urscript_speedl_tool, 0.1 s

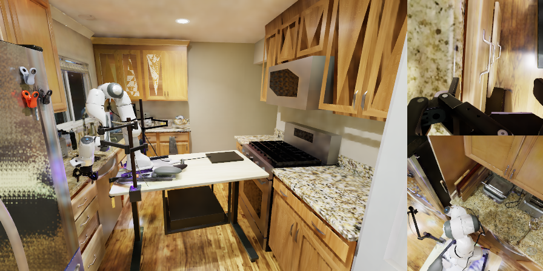R -818 625 1179, -28 95 17, 95 25 16, 85. Camera 663, 0 24 97, 100 0 0

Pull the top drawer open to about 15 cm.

speedl(in_tool([-0.024, 0.038, 0.106, 0.39, 0.30, -0.16]), a=5)
rq_move(119)
